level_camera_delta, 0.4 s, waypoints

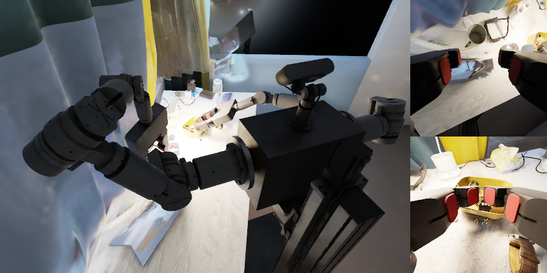R -62 930 1170, -78 59 24, 33 5 94, 2. L -224 761 721, -8 95 29, 53 -21 82, 106. Camera 981, 0 66 75, 100 0 0

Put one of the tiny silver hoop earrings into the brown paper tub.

R500499500500500500539
